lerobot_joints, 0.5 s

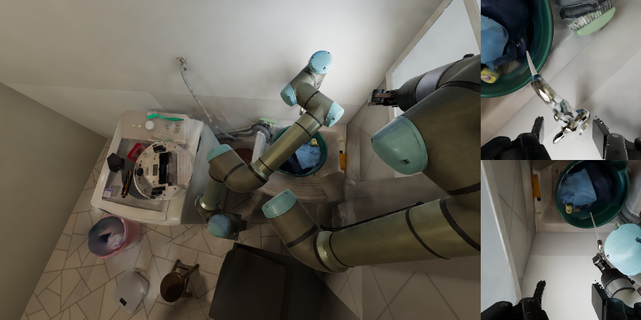R joints 41 -93 31 -52 -67 -42, 406 -324 939, 53 -2 -85, 3 100 0, 50. L joints 47 -56 37 -85 -79 6, 688 -174 604, 31 0 -95, 70 68 22, 54. Camera 51 -45 1375, 32 19 -93, 15 -98 -15
{"right_j1.pos": 40.5, "right_j2.pos": -93.4, "right_j3.pos": 31.4, "right_j4.pos": -51.6, "right_j5.pos": -67.5, "right_j6.pos": -41.8, "right_grip.pos": 57, "left_j1.pos": 47.1, "left_j2.pos": -56.4, "left_j3.pos": 37.0, "left_j4.pos": -84.6, "left_j5.pos": -78.8, "left_j6.pos": 6.2, "left_grip.pos": 62}

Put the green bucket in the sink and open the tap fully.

{"right_j1.pos": 40.5, "right_j2.pos": -93.4, "right_j3.pos": 31.4, "right_j4.pos": -51.6, "right_j5.pos": -67.5, "right_j6.pos": -41.8, "right_grip.pos": 58, "left_j1.pos": 47.3, "left_j2.pos": -56.6, "left_j3.pos": 38.0, "left_j4.pos": -85.6, "left_j5.pos": -78.9, "left_j6.pos": 6.5, "left_grip.pos": 61}
